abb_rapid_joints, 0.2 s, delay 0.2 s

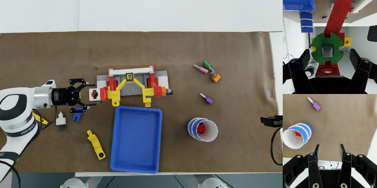R joints 11 -24 -15 -121 -6 97 -5, 430 -455 307, 0 0 -100, 9 -100 0, 48. L joints -12 5 12 -127 -81 99 -48, 534 201 201, 7 -97 -24, 100 7 1, 81. Camera 459 2 858, 12 0 -99, -1 -100 0
T_ROB_R: MoveAbsJ [11.3,-24.4,-15.1,-120.9,-6.2,97.2,-4.8], vmax, fine, tool0;
T_ROB_R: g_MoveTo 47.6;
T_ROB_L: MoveAbsJ [-12.1,5.2,11.6,-127.2,-80.6,98.9,-47.9], vmax, fine, tool0;
T_ROB_L: g_MoveTo 80.6;

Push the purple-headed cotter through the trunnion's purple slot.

T_ROB_R: MoveAbsJ [10.3,-22.5,-14.0,-123.2,-4.6,101.0,11.5], vmax, fine, tool0;
T_ROB_R: g_MoveTo 47.9;
T_ROB_L: MoveAbsJ [-8.2,3.6,15.4,-125.6,-72.7,92.0,-47.2], vmax, fine, tool0;
T_ROB_L: g_MoveTo 80.8;
